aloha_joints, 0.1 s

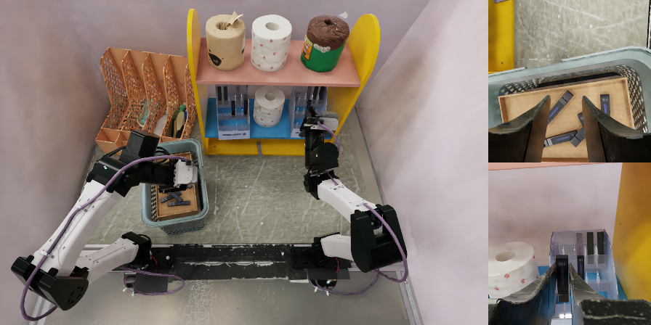R joints 15 73 32 60 16 -3, 401 -252 303, 94 -4 33, -3 -100 -5, 13. L joints -26 57 64 -60 36 59, 181 135 233, 19 -74 -65, -96 0 -28, 35. Camera -178 -8 951, 51 -3 -86, -1 -100 3
[-0.459, 0.992, 1.110, -1.043, 0.627, 1.034, 0.39, 0.253, 1.279, 0.565, 1.052, 0.280, -0.051, 0.14]

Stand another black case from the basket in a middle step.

[-0.498, 1.018, 1.214, -1.235, 0.472, 1.273, 0.39, 0.254, 1.413, 0.650, 1.143, 0.485, -0.252, 0.00]
